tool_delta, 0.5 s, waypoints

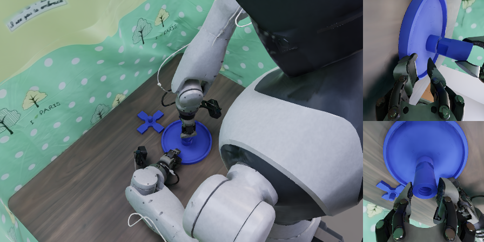R 18 926 575, 0 100 1, 22 1 -98, 46. L -20 983 508, 41 52 75, 25 -86 45, 16. Camera 1015, 0 83 56, 100 0 0

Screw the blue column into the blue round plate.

R501500501500500592455 L498494501502499500501
